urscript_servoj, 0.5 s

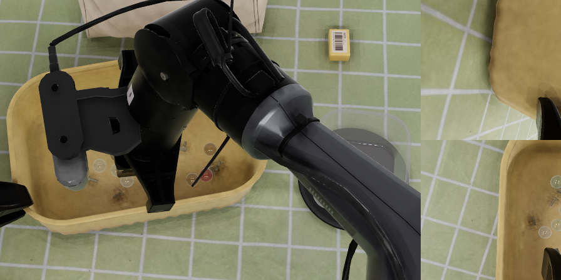R joints 43 129 -114 15 69 -67, 330 79 96, -3 29 -96, 97 24 4, 7. L joints 8 102 -35 -83 52 52, 299 186 65, 40 -71 -58, 28 -50 82, 13. Camera 14 -15 865, 40 2 -91, 4 -100 -1
servoj([0.7473, 2.2596, -1.9876, 0.2548, 1.1961, -1.1644]) # right
rq_move(238) # right
servoj([0.1453, 1.7816, -0.6120, -1.4480, 0.9104, 0.9163]) # left
rq_move(222) # left

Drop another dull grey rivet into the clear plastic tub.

servoj([0.7474, 2.2513, -1.9911, 0.2572, 1.1984, -1.1645]) # right
rq_move(250) # right
rq_move(226) # left
